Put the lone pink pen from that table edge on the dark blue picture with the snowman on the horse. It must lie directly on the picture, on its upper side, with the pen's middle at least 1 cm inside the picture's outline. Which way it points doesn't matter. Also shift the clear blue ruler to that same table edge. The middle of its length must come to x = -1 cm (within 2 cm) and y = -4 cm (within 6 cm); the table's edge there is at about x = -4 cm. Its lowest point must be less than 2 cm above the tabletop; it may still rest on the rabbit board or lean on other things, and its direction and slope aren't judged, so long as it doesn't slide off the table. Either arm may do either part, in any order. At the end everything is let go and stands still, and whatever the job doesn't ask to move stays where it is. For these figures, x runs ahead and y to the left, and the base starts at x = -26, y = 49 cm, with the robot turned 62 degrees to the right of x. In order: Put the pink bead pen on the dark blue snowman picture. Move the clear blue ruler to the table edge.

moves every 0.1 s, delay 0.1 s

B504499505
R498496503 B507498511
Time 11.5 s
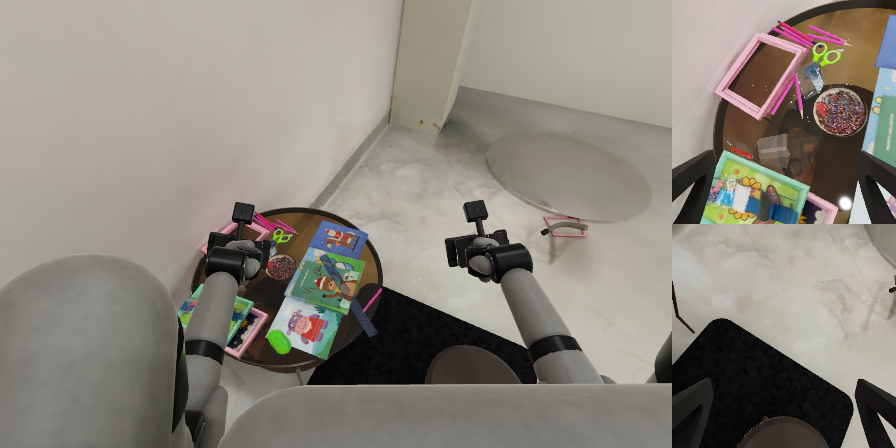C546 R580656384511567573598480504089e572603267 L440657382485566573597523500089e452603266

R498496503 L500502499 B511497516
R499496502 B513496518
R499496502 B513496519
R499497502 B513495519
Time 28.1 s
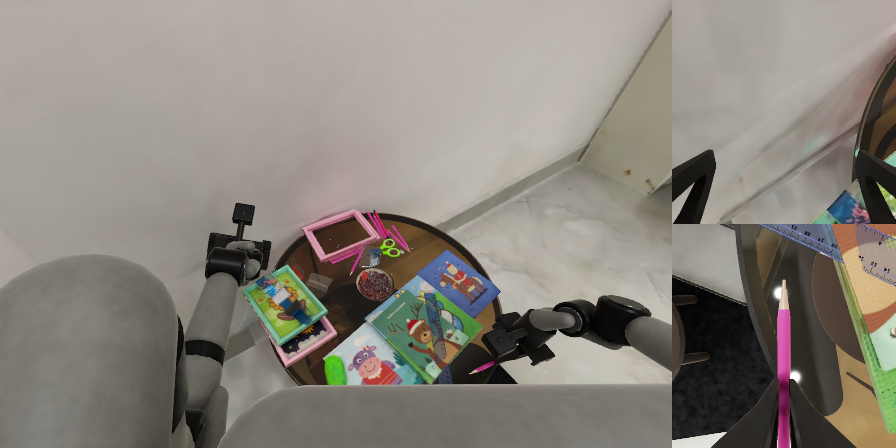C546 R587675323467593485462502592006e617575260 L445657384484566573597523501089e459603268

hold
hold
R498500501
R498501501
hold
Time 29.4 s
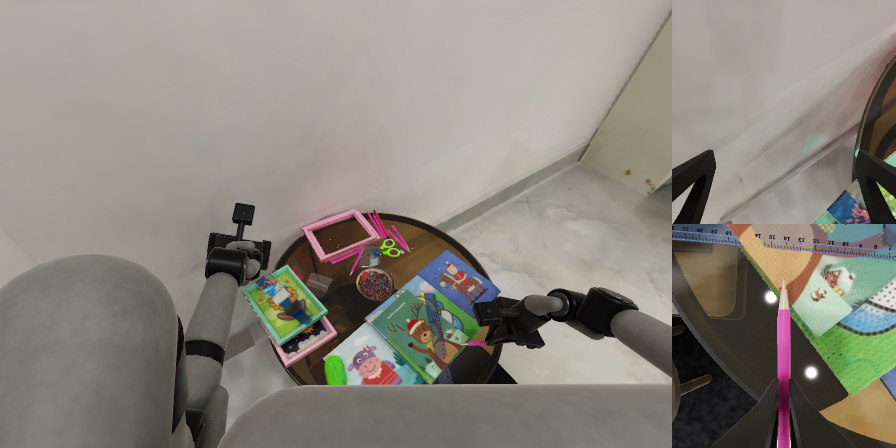C546 R587676334463593495496504600006e614579261 L445657384484566573597523501089e459603268

R501498531502520500494
R501498532502520500494
R501499531502521500494
R502500531502521500494
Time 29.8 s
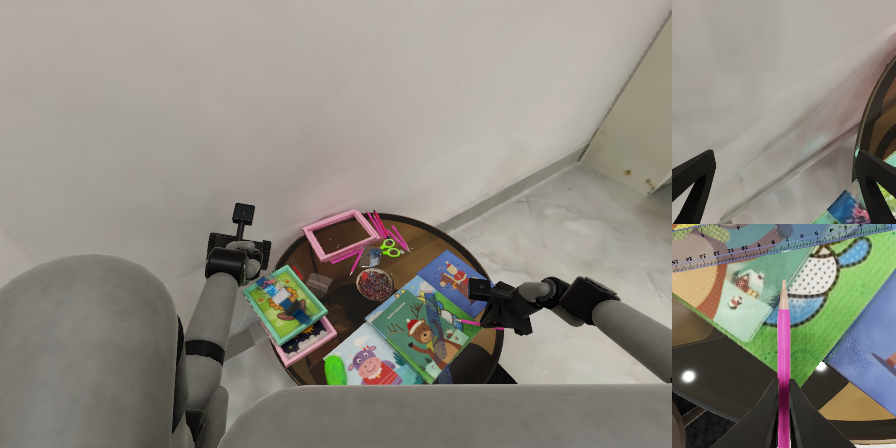C546 R587675345464593506524503597006e610583263 L445657384484566573597523501089e459603268

R501499530502520500494
R502499530502520499494
R501499531502521499494
R501498531502521500494
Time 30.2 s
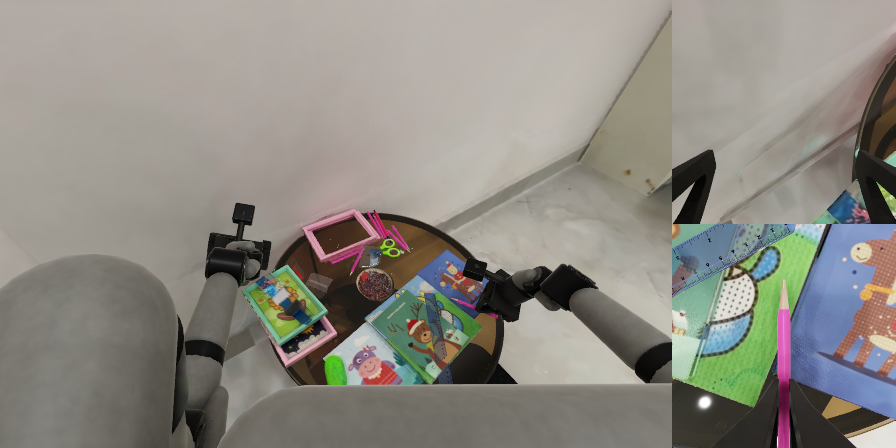C546 R587676355468593516550503586006e605588267 L445657384484566573597523501089e459603268

R501498531502520500494
R502499531502520499494
R501499531501521499494
R500504526501518500494
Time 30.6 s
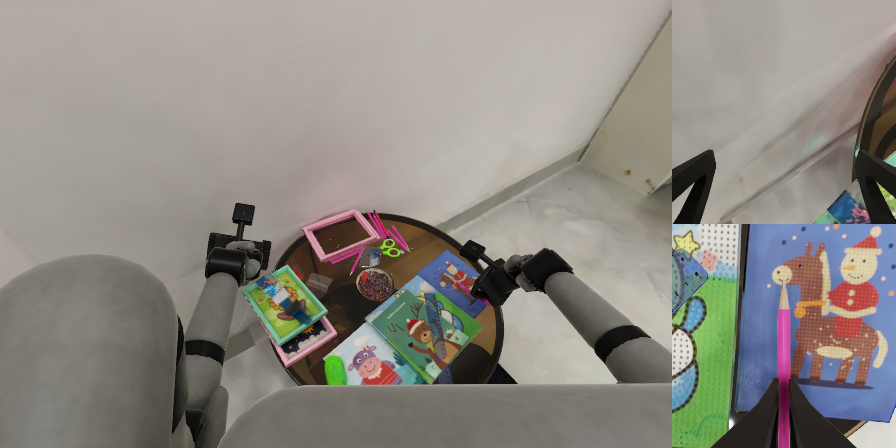C546 R587676366474593525573502569006e597591273 L445657384484566573597523501089e459603268

R501507521502513500494
R502508512501508499494
R502509506501504498494
R503508505
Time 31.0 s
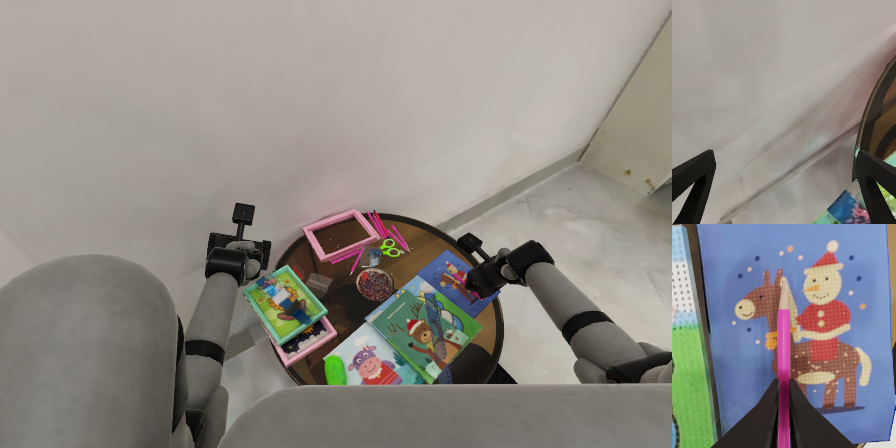C546 R586679371477593529583503556006e589593280 L445657384484566573597523501089e459603268

R504508504
R505507504
R504505505
R504505505
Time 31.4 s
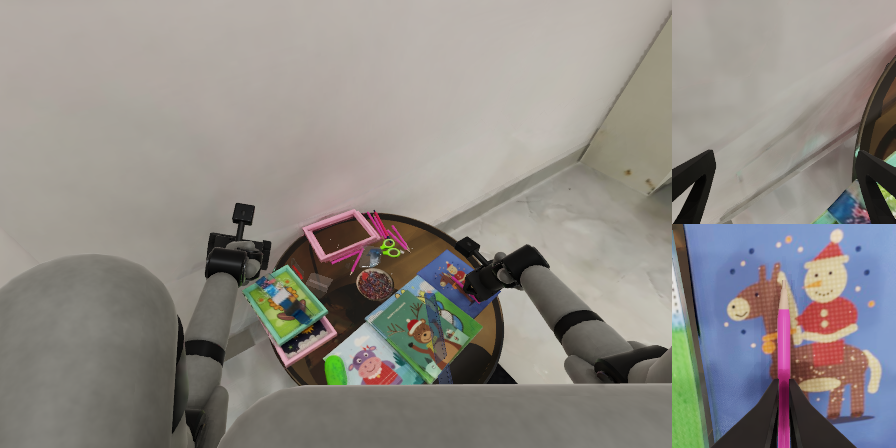C546 R587683371478593529583503555006e587593281 L445657384484566573597523501089e459603268

R503506504
R503504504
R503500504
R504499503
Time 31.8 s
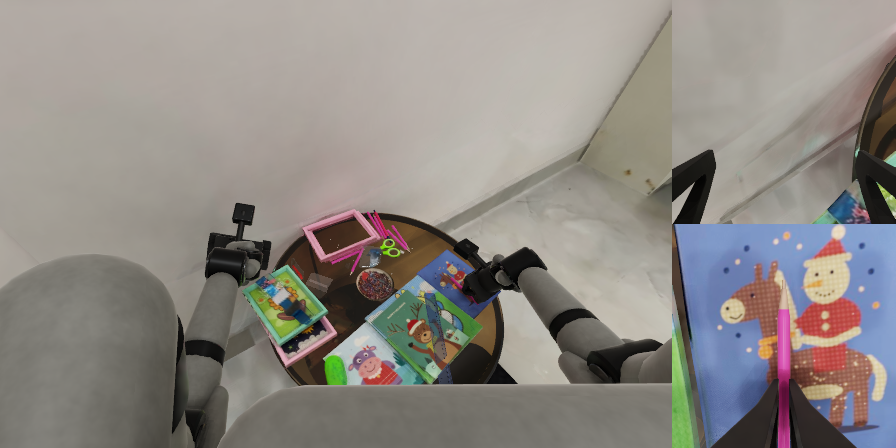C546 R586685372478593529583503555006e586592283 L445657384484566573597523501089e459603268

R504499503
R505500502
R505500502
R503499502
R502500501
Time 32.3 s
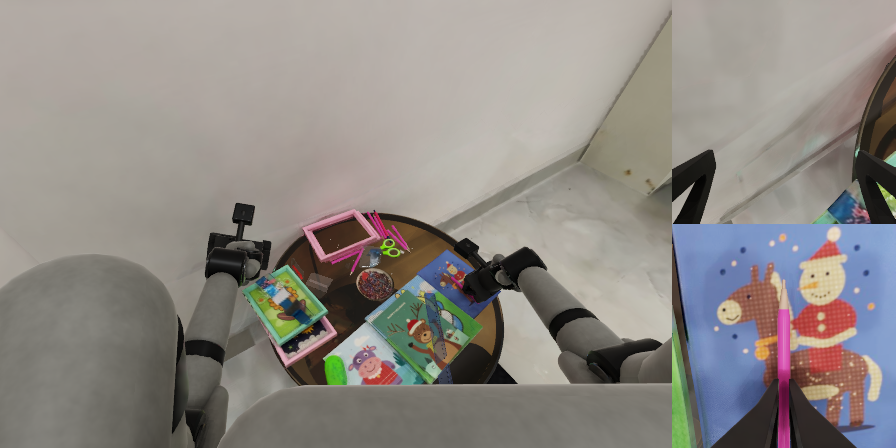C546 R587684372479593530583502555006e585592283 L445657384484566573597523501089e459603268

hold
hold
R500502501
R500504501
R501503500500500500516
